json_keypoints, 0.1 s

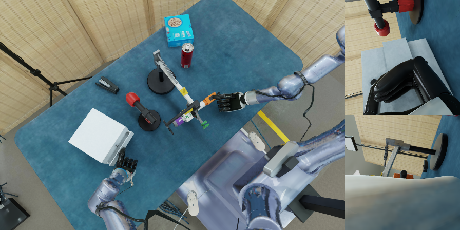R 378 -94 109, 88 45 17, 22 -6 -97, 30, tips -24 94 113, -43 116 138, -31 76 72, -48 78 65, -63 79 55. L 458 349 83, 89 -42 -18, -9 23 -97, 12, tips 8 96 109, 30 107 135, 29 79 84, 44 75 72, 59 76 62. Camera 242 261 920, 22 -19 -96, -65 -76 0
{"right": {"points": [272.3, -148.5, 89.1, 372.1, -92.7, 133.2, 382.9, -95.9, 84.8], "thumb": [-23.5, 93.7, 113.1], "index": [-42.5, 116.1, 138.5], "middle": [-30.5, 76.3, 72.2], "ring": [-47.6, 78.1, 65.2], "little": [-62.7, 79.3, 54.8]}, "left": {"points": [351.0, 400.1, 104.9, 456.1, 353.0, 67.9, 458.9, 345.6, 98.5], "thumb": [7.9, 96.4, 109.0], "index": [29.6, 106.9, 135.5], "middle": [28.5, 79.2, 83.8], "ring": [43.7, 74.6, 72.3], "little": [58.9, 76.4, 61.9]}}

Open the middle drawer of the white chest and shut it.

{"right": {"points": [272.3, -148.4, 89.2, 375.3, -93.6, 118.9, 379.7, -94.9, 99.1], "thumb": [-23.7, 93.5, 113.4], "index": [-42.5, 115.6, 138.3], "little": [-62.7, 79.4, 54.7]}, "left": {"points": [319.8, 389.9, 105.1, 425.4, 341.5, 73.5, 427.1, 336.8, 92.9], "index": [29.6, 106.8, 135.4], "middle": [28.5, 79.2, 83.7]}}
